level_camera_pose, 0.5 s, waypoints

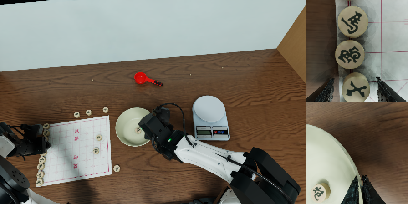R -7 714 299, -17 74 65, 97 25 -3, 6. L -502 790 239, 0 94 34, 99 -4 11, 38. Camera 813, -2 87 50, 100 2 0
R498679325483574565597525497006 L375697310500594534599496511038

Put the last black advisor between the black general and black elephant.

R498679325483574565597525497000 L373685314493592539599502512037
